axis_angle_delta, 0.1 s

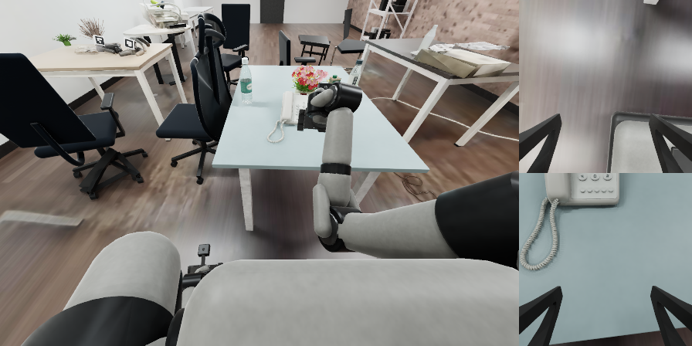R 627 -141 126, 67 -11 -73, -16 -99 0, 89. L 303 274 -368, 42 4 -91, 9 -100 0, 89. Base. Camera 63 58 478, 69 0 -72, 0 -100 0

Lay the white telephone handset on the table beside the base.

right position: 0.0 0.0 0.0
left position: 0.0 0.0 0.0
base: 1.0 0.2 0.0
